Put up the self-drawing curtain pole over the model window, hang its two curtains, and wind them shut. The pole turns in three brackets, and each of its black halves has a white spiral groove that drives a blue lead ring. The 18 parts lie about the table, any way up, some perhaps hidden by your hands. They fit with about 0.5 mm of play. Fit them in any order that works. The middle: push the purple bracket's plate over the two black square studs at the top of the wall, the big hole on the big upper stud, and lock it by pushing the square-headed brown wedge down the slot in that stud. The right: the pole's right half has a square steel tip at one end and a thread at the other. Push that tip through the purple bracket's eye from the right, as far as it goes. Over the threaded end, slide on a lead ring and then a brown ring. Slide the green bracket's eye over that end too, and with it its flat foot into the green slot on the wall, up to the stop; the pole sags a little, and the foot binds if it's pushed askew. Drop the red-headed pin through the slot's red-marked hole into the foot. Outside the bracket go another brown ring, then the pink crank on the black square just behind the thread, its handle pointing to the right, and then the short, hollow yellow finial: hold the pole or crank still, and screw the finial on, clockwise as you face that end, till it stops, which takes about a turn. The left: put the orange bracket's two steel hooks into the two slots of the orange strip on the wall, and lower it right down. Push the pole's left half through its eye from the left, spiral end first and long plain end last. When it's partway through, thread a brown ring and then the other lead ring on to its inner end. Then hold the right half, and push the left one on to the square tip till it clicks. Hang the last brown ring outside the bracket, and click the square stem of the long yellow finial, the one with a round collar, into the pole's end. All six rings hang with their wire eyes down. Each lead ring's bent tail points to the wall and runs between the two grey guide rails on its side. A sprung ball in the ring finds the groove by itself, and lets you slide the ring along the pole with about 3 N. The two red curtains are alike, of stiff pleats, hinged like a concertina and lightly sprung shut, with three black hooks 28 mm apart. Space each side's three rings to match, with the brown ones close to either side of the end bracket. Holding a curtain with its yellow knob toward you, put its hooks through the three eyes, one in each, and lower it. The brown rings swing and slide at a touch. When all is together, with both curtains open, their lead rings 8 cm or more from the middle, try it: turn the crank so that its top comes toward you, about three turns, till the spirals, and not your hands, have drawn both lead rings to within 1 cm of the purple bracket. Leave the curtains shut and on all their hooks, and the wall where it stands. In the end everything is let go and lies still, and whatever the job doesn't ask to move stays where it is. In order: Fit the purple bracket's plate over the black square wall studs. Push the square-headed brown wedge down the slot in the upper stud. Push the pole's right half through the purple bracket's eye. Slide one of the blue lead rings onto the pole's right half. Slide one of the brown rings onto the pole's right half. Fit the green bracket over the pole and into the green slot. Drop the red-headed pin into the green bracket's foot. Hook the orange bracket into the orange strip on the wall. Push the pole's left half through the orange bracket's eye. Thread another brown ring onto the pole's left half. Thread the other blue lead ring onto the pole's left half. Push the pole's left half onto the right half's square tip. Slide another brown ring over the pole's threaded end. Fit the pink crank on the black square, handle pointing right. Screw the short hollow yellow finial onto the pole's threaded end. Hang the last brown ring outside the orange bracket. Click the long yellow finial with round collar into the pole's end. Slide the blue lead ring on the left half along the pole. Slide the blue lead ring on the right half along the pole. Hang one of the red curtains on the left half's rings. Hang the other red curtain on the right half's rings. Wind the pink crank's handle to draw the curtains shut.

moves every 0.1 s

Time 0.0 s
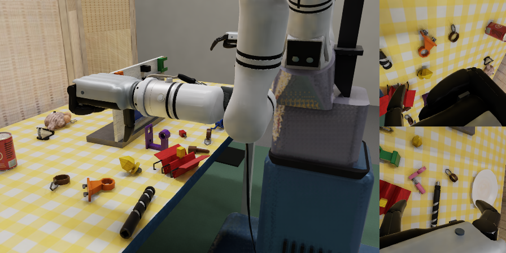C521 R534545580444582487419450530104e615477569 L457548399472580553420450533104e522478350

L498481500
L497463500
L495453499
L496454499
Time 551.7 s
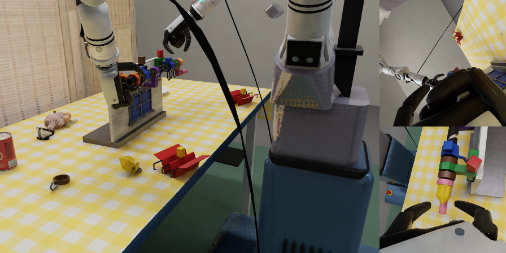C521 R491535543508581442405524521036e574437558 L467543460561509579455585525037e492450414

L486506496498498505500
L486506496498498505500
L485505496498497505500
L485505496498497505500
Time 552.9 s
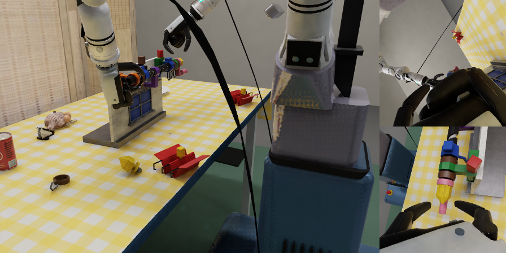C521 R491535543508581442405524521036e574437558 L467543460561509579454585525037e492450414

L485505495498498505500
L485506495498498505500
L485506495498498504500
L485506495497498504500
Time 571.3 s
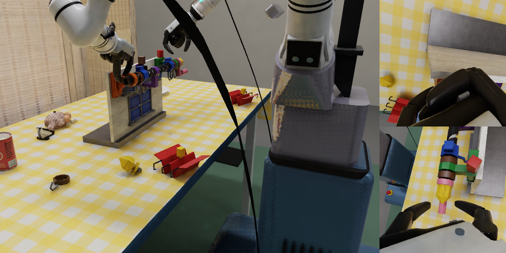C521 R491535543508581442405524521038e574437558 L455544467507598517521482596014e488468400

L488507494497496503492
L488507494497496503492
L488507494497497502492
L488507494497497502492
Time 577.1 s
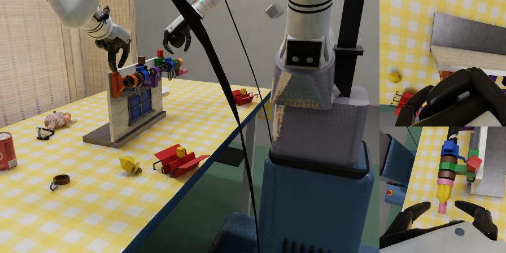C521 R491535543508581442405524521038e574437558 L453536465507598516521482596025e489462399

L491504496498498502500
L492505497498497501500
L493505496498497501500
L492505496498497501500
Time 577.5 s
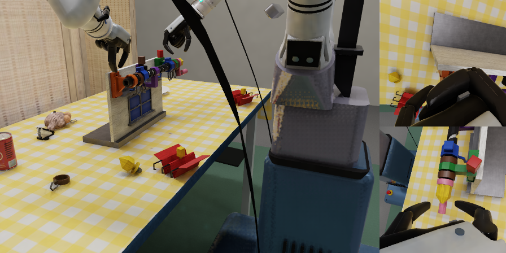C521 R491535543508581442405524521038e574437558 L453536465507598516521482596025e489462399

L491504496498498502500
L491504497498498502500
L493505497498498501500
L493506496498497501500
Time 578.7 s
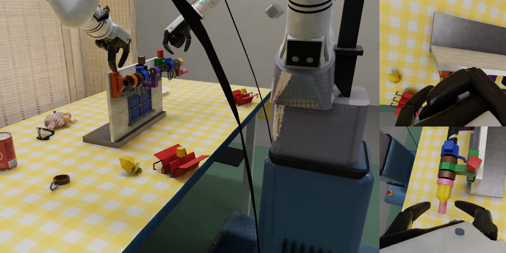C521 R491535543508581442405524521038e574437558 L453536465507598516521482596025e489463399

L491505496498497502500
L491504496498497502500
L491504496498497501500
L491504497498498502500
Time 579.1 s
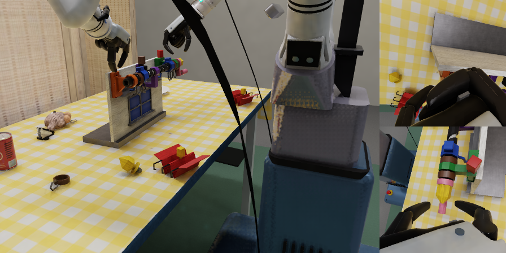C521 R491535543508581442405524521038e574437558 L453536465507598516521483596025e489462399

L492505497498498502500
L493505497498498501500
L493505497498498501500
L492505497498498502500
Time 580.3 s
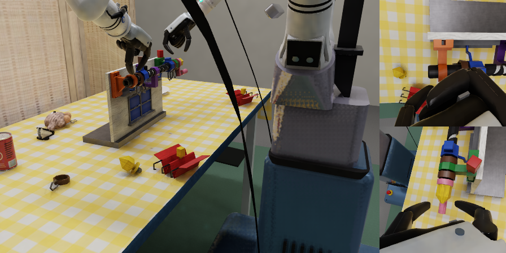C521 R491535543508581442405524521038e574437558 L466538462501599511539490591026e491455399

L513522492498508505500
L505520497499508507505
L502525499500511512505
L503526501500512513505
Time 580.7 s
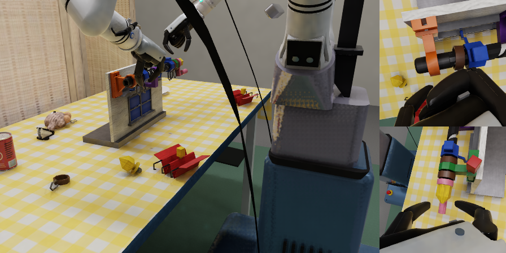C521 R491535543508581442405524521038e574437558 L472545462491599513556494583028e489460400

L501523501499512513500
L499518503498512514505
L499516504497512515500
L497513504496512516505
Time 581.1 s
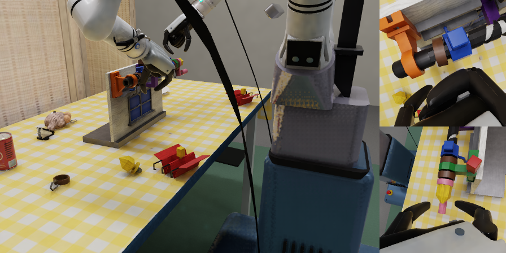C521 R491535543508581442405524521038e574437558 L474551464476595517572506570030e489461403

L498511503495512515500
L497507503495511516500
L496505503494511516500
L495504503493511516500
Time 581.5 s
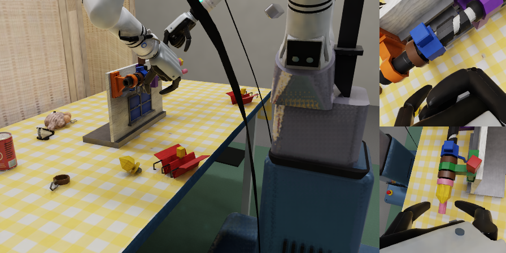C521 R491535543508581442405524521038e574437558 L477552467461590519581524554030e490455409

L494503504493511517500
L495501504492511517505
L495499505492511517505
L494497505492510517500
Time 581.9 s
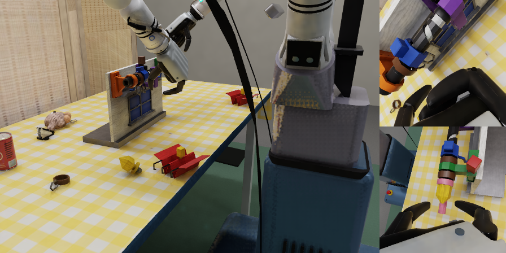C521 R491535543508581442405524521038e574437558 L479551470447583519582544536032e494446416

L493497505493510518500
L491496506493510518500
L491495506493510518500e519479523
L490493508493510519500
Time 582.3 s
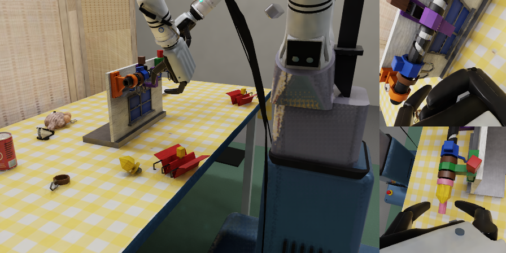C521 R491535543508581442405524521038e574437558 L480549472434572522575564517032e501438424

L490492509493509519500
L488491509494509519500
L487491509495510519500
L486491510495510519500
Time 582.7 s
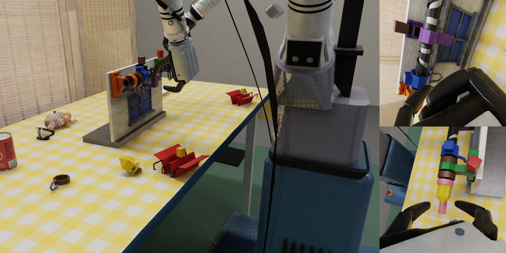C521 R491535543508581442405524521038e574437558 L479546476423557527560580501032e510431432

L485490511495510520500
L485490512496510520500
L485490512496510519500
L487493508498505512500
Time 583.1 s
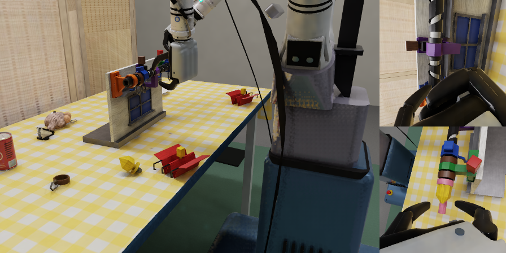C521 R491535543508581442405524521038e574437558 L477543480417542536541591488032e518428439

L490495504500501506500
L490497501501500504500
L491497502501500503500
L491497502501499503500
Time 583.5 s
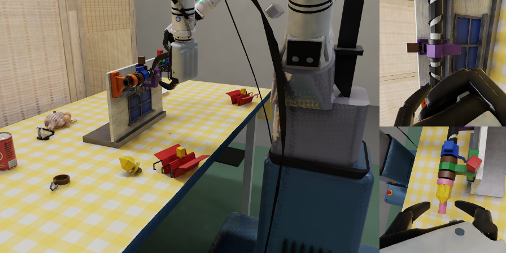C521 R491535543508581442405524521038e574437558 L477543480416541536539591487032e519428440

L490497502501499503500
L490497502501499503500
L490497502501499503500
L490497502501499503500
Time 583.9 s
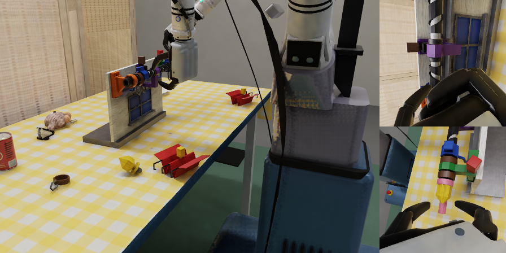C521 R491535543508581442405524521038e574437558 L477543480416541536539591487032e519428440

L491497502501500503500
L491497502501500503500
L491497502501499503500
L491497502501499503500
L490497502501499504500
L491493505501499504500
L492490507500499504500
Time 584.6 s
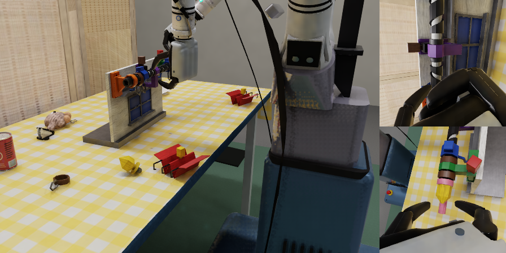C521 R491535543508581442405524521038e574437558 L477542480416541535539591486032e520428440

L493489508500499504500
L493489508500500504500
L492492506500500503500
L491495505501500503500
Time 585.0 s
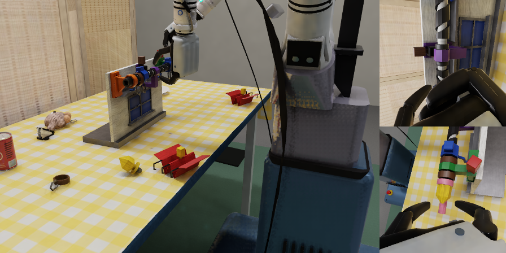C521 R491535543508581442405524521038e574437558 L478540482416541535538591485032e523427442

L491497503501499503500
L491497503501499503500
L491497503502500503500
L491496503502500504500
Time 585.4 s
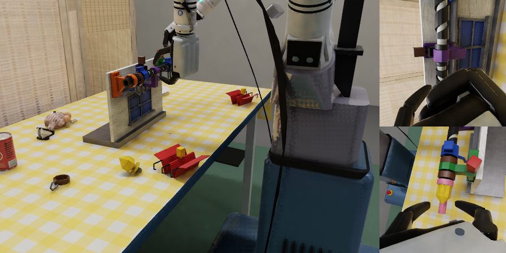C521 R491535543508581442405524521038e574437558 L478540482416541535538591485032e523427442

L490496502501499503500
L490496503501499503500
L490497503502499503500
L491497503502500503500
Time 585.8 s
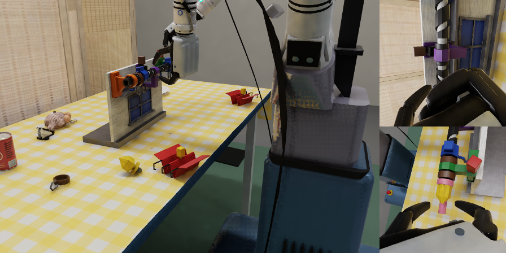C521 R491535543508581442405524521038e574437558 L478540482416541535538591485032e523427442

L491497503501500503500
L491496503501499503500
L491496503501499503500
L491497503502500503500
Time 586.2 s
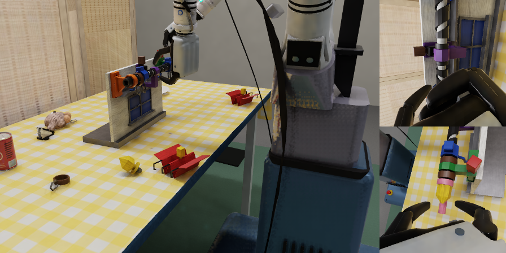C521 R491535543508581442405524521038e574437558 L478540482416541535538591485032e523427442

L484500506502500503500
L478503507501499503500
L481502507501499504500
L484502505501499503500
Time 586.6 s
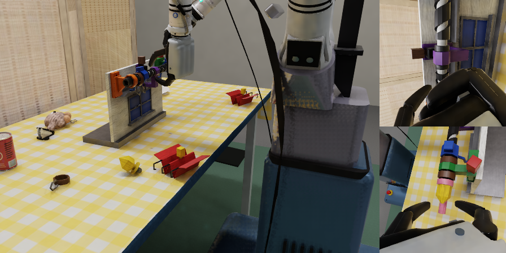C521 R491535543508581442405524521038e574437558 L474542483415541535538591485032e521430443

L482501505501499503500
L482501505501500503500
L485501504
L486500504501499503500
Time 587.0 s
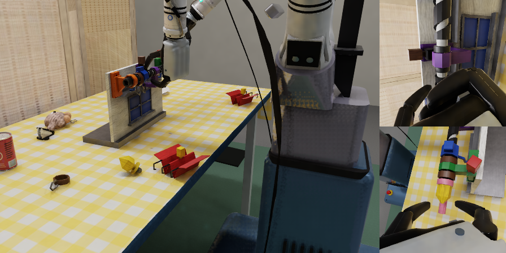C521 R491535543508581442405524521038e574437558 L471543485415541534538591485032e519432444

L486500505501499503500
L486500504501500503500
L487499503502500503491
L488499503502499503491
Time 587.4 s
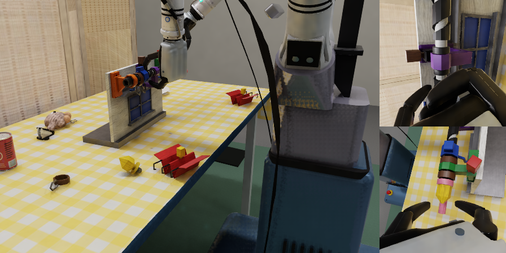C521 R491535543508581442405524521038e574437558 L470544485416541535538591485031e518433445

L489498504501499503482
L490497504501499503483
L492498502501500502488
L492498502501500503493
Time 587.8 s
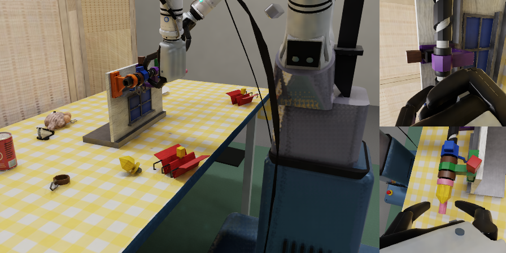C521 R491535543508581442405524521038e574437558 L469544486415541534538591485020e518434445

L492498502501500503493
L492498502501500503493
L492498502
L492498502
L492498502
L492498502
L493498502
L493498502
L493498502
L493498502
L493498502
L493498502
L493498502
L493498502
R489508507503502506500 L493498502
R478515514507503512500 L493498502
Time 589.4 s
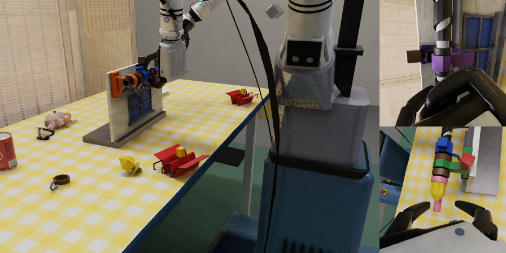C521 R488537546502584445405518524039e573440560 L469544486415540535537592485020e518434445

R482514510506503510500 L493498502
R484512507506503511500e492523507 L493498502
R483514510507503515500e492533509 L493498502
R488514511508502517500 L493498502
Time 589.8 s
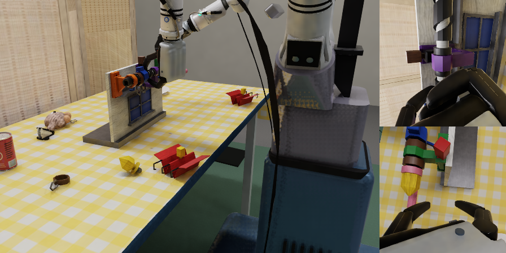C521 R480543550483587454404497529039e571454565 L469544486415540535537592485020e518434445

R492511511507503518500 L493498502
R496505509505502519500 L493498502
R499503509504501519500 L493498502
R502500509503500519500 L493498502
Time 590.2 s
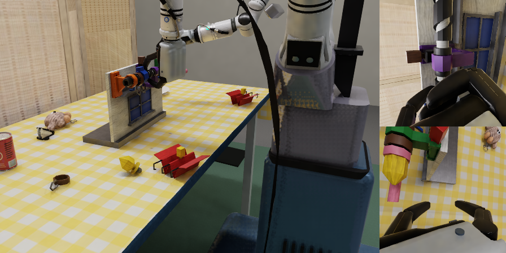C521 R479545554459582461410469530039e576473569 L469544486415540535537592485020e518434445

R504499507503499519500 L493498502
R507497505502499519500 L493498502
R510497503501498519500 L493498502
R514496499501497519500e519541492 L493498502
